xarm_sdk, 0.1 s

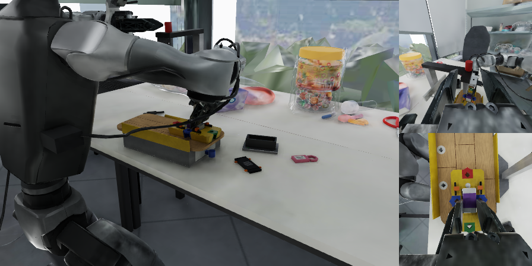R 262 -136 85, -2 51 -86, 100 9 3, 23. L 240 -30 302, 38 -93 1, -93 -38 2, 41. Camera -289 -607 359, 71 59 -38, 64 -77 0
right.set_servo_cartesian([262.1, -136.5, 84.6, 178.2, -30.4, 96.0])
right.set_gripper_position(232)
left.set_servo_cartesian([240.2, -29.8, 302.0, 66.3, -88.9, 46.0])
left.set_gripper_position(406)

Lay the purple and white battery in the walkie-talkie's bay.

right.set_servo_cartesian([261.0, -137.4, 81.3, 178.6, -30.4, 95.4])
right.set_gripper_position(0)
left.set_servo_cartesian([240.4, -29.8, 302.2, 60.4, -88.9, 51.9])
left.set_gripper_position(419)
